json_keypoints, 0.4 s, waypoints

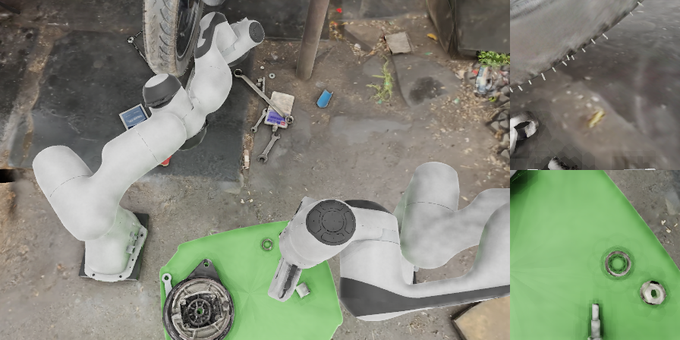R -122 -87 365, 4 13 -99, 94 -34 -1, 25. L 781 177 17, 47 55 -68, 76 -65 0, 31. Camera -308 -11 1187, 42 1 -91, 6 -100 2
{"right": {"points": [-127.1, -102.4, 483.4, -143.6, -79.1, 364.7, -101.1, -94.4, 364.4]}, "left": {"points": [723.7, 110.1, 99.5, 800.2, 160.0, 17.4, 761.0, 193.4, 17.3]}}

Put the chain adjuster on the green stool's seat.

{"right": {"points": [-125.9, -103.8, 482.5, -141.8, -80.5, 363.8, -99.5, -95.8, 363.6]}, "left": {"points": [723.7, 109.4, 99.6, 787.7, 170.4, 17.7, 772.3, 183.2, 17.7]}}
